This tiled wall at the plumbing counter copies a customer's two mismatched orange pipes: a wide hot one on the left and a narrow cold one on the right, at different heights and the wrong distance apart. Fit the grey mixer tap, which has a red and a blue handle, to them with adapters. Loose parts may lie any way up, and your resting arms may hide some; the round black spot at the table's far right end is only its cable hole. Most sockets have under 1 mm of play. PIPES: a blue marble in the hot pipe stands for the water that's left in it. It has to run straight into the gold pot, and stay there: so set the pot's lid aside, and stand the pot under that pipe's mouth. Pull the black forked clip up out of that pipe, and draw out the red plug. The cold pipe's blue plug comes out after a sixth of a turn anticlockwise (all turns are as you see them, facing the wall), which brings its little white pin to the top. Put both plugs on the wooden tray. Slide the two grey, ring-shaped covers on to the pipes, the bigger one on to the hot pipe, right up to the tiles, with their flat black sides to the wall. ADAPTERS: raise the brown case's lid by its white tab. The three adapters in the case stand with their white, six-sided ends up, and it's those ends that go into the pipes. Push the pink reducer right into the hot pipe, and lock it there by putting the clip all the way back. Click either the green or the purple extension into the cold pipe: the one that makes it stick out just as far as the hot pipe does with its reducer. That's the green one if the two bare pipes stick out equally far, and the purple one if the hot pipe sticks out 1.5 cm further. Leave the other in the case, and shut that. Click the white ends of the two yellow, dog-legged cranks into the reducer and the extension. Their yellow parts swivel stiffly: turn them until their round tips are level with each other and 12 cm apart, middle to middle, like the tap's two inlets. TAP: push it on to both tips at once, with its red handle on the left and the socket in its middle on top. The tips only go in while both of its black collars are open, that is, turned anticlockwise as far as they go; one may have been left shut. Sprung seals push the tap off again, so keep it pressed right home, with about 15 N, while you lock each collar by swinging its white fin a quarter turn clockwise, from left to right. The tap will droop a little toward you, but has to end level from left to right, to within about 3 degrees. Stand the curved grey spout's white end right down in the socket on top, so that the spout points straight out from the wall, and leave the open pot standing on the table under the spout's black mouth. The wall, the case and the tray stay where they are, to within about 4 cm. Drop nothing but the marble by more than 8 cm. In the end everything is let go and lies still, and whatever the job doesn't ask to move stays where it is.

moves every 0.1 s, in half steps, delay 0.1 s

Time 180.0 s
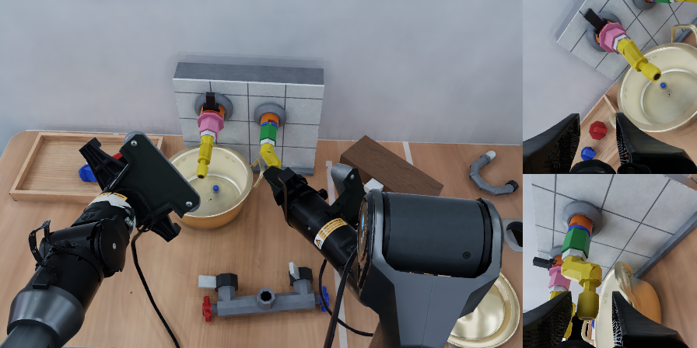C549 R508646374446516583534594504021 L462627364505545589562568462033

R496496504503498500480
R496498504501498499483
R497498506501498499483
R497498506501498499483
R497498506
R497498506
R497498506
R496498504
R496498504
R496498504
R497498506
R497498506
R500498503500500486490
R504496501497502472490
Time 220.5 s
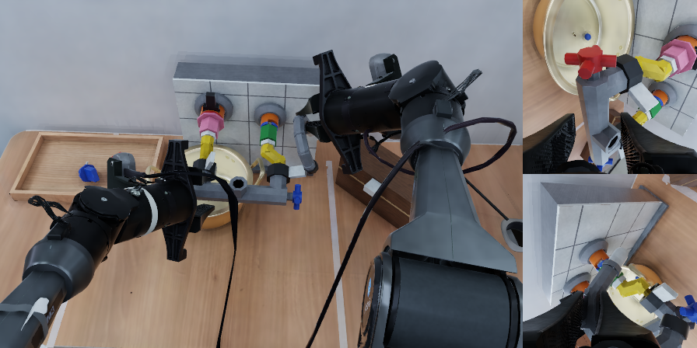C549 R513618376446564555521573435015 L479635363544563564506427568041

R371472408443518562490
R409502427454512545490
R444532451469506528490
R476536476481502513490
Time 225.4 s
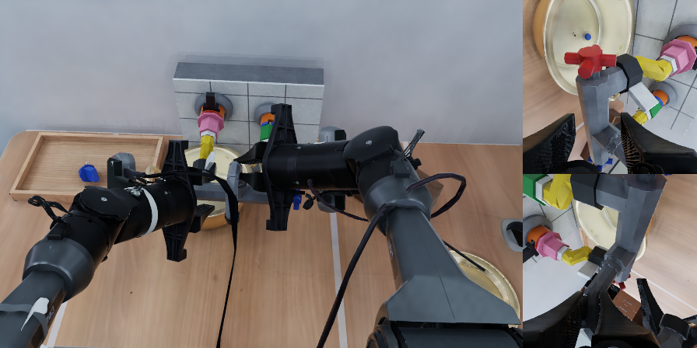C549 R494627360431556546497561421015 L479635363544563564506427568041

R503506500
R503504500
R503504500
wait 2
R500500500500500500520 L486496491510514521500
R499496501500500500520 L475492483518530544500
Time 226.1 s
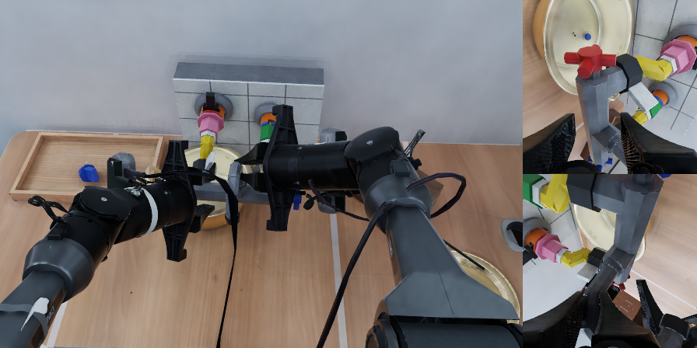C549 R494628360431556546496560420019 L479635363544563564508426567041

R499496501500500500514 L463490480526542561500
R497494500 L458486483528548568500
R509484492 L448482504525548571500
R520474483 L438480525521548572500
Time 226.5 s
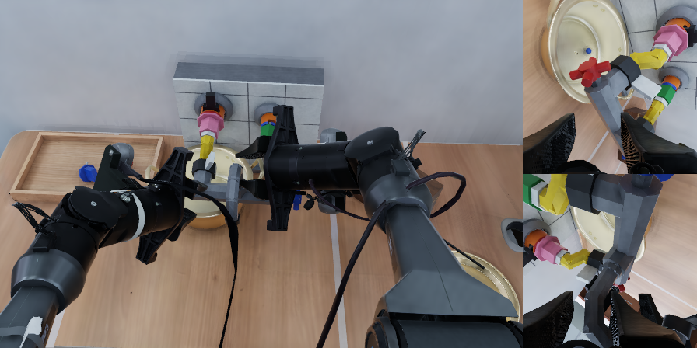C549 R495628360432557546495559420033 L474633359537569562548428550041

R527464476 L423482553513548574495
R526454469 L413488577506546575495
R516462476 L411510590491550568493
R503472483 L414530595480554562495
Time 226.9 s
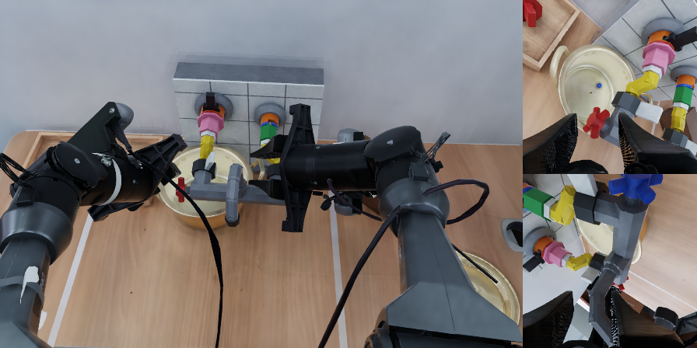C549 R500625357432557546494559419033 L462631370524578558584453529035

R496480490 L433558583461558543493
R493482493 L448580570449558531494
R494482494 L471562539462538515500
R494480494 L487534515479520507500
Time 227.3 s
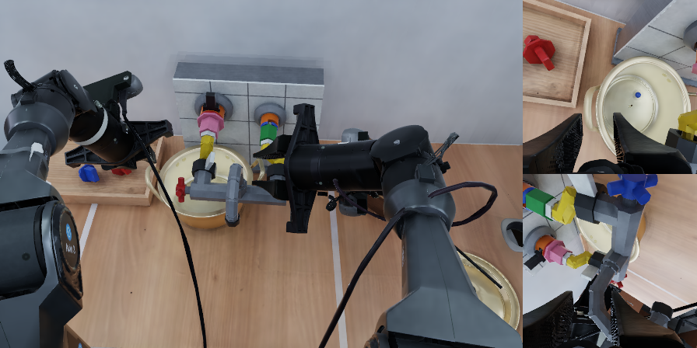C549 R500624357432557546495559419033 L453641383521593531597475509028

R494484494 L496510504493506501500
R496492496 L497502506
R497496497 L497504506
L497504506
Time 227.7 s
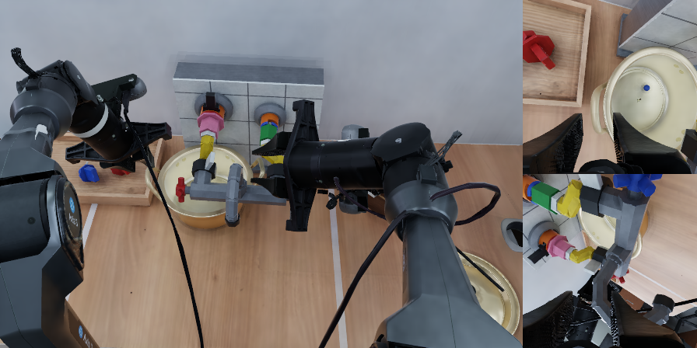C549 R500623356432556546495560420033 L453642383521594528597476507028

L499504504
hold
hold
hold
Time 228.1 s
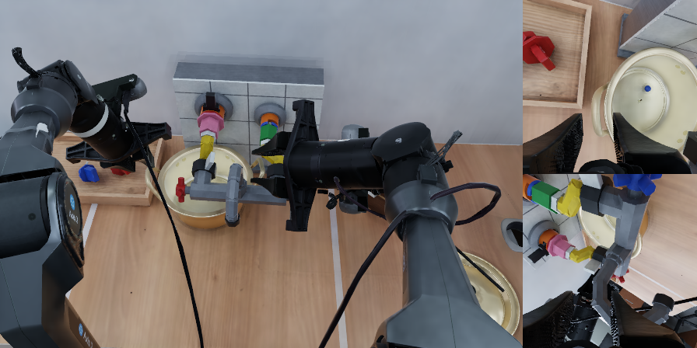C549 R500622356432556546495560420033 L452643384521594527597476507028

hold
L500514503
L499526504499502501500
L500534506
L501534504
L501528504
L504522504
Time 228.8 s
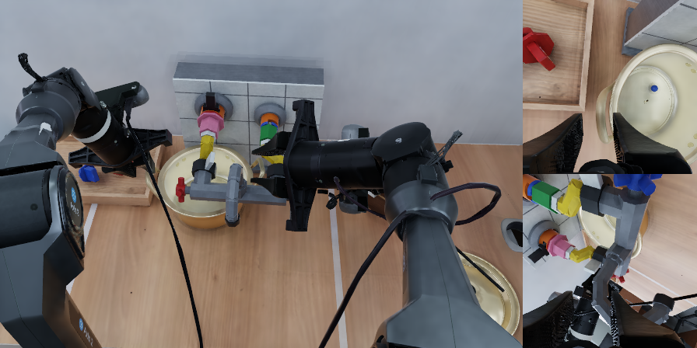C549 R500622356432556546495560420033 L452648384521594526597477506028

L506520506
L507520504
L507520504
L508518506
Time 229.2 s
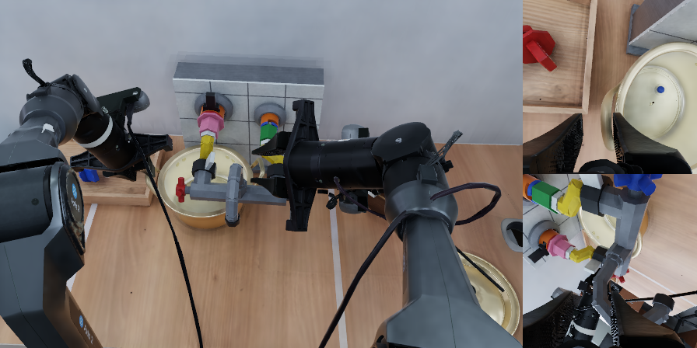C549 R500622356432556546495560420033 L451650384520594526597478506028

L510512504
L508506503
L510504502501500499472
L510504502501500499472
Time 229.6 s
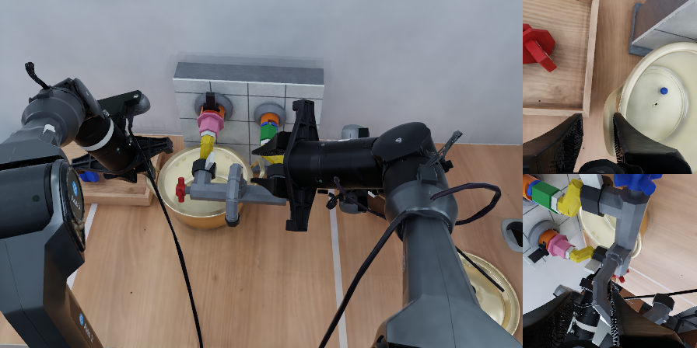C549 R500622356432556546495560420033 L451651385520594526597478506014

L510504502501500499486
L508502500501500499491
L506502500501500499491
L506502500501500499491
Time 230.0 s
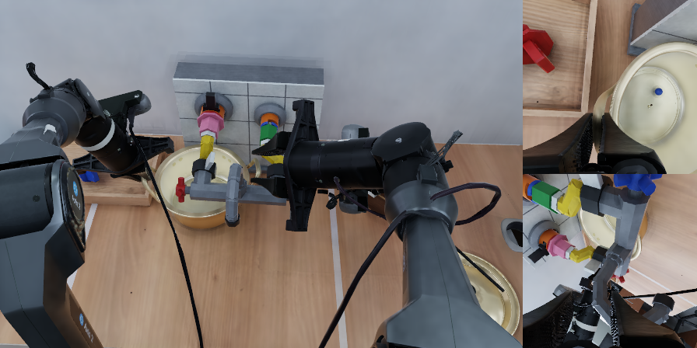C549 R500622356432556546495560420033 L452652385520594527597477507010

L504502499
L504502499
hold
hold
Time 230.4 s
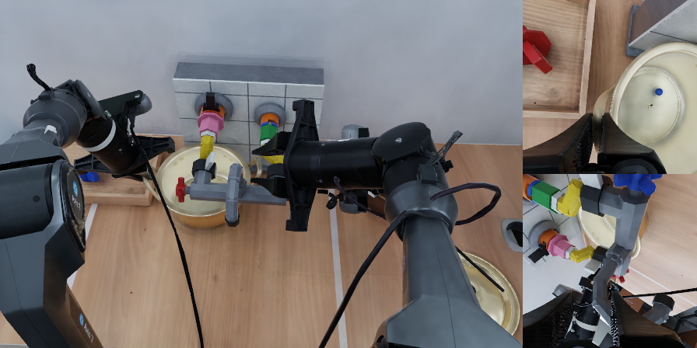C549 R500622356432556546495560420033 L452652385521594527597477507010

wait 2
L500500486
L500498475
L505498453
L503498438
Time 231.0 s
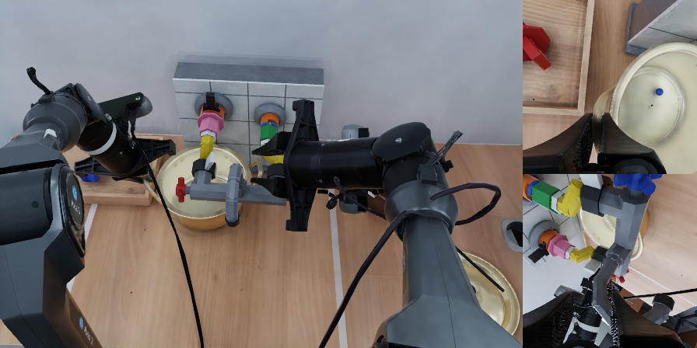C549 R500622356432556546495560420033 L453652382521594528597477506010

L505498428
L505498425
L508498425
L509498427497498500491
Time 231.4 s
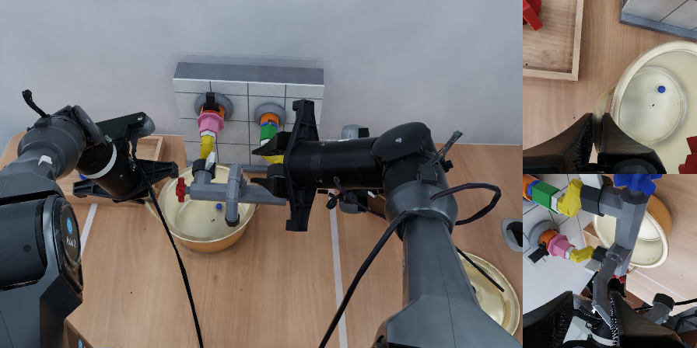C549 R500622356432556546495560420033 L455652370521594528597477505010

L512498427
L518498427
L522498431
L525496439
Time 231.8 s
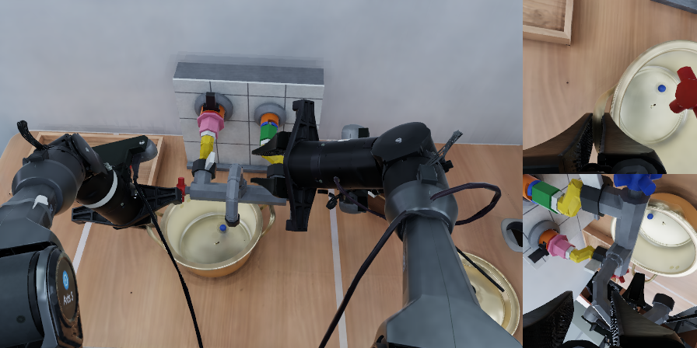C549 R500622356432556546495560420033 L459652358521594527597477505010

L520496455
L519496465
L519496470
L516496473
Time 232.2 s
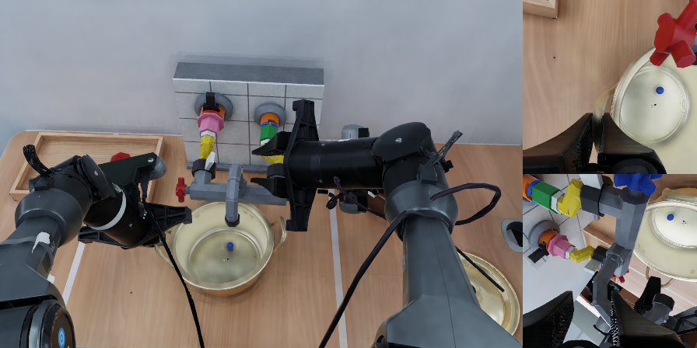C549 R500622356432556546495560420033 L463652351521594527597477504010

L513496479
L507496485
L507498487
L507498487
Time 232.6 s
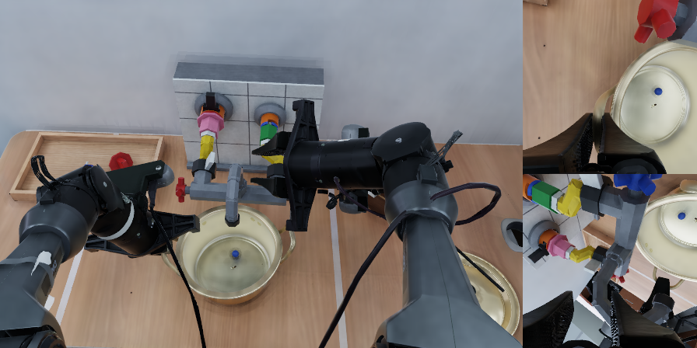C549 R500622356432556546495560420033 L465652349521594527597477505010

L510500487
L509500486497496500491
L506500489
L500500492
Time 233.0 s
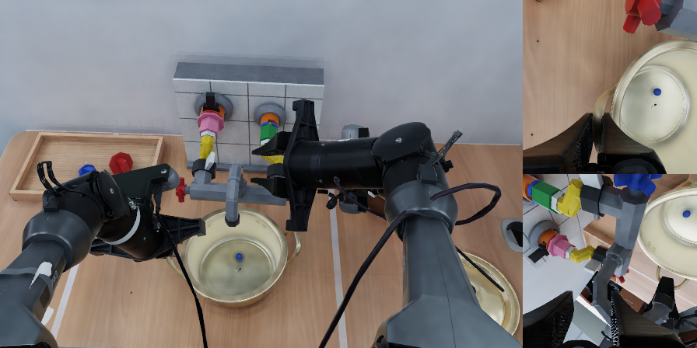C549 R500622356432556546495560420033 L467652347521594528597477505010

L497500494
L497500494
L497500494
L497500494
